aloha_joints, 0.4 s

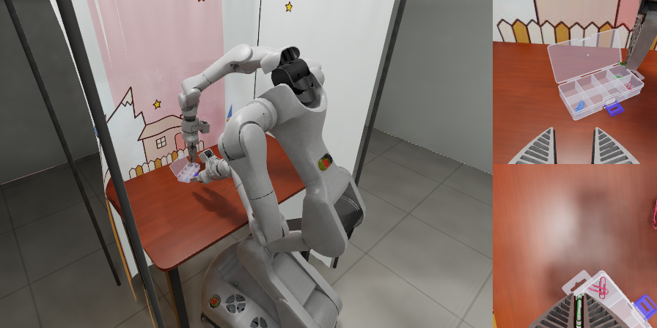R joints 52 -10 -133 -70 -97 49 -27, 565 -91 48, 6 2 -100, -94 35 -5, 5. L joints 81 7 33 -142 -10 57 35, 420 27 68, 78 -10 -62, -12 -99 0, 37. Base. Camera -452 791 923, 50 -66 -56, -80 -60 0
[1.411, 0.114, 0.570, -2.484, -0.176, 0.988, 0.605, 0.31, 0.902, -0.178, -2.323, -1.224, -1.701, 0.863, -0.475, 0.05, 0.000, 0.000, 0.000]

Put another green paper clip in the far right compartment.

[1.411, 0.114, 0.570, -2.484, -0.176, 0.988, 0.605, 0.32, 0.887, -0.160, -2.320, -1.202, -1.704, 0.861, -0.480, 0.17, 0.000, 0.000, 0.000]
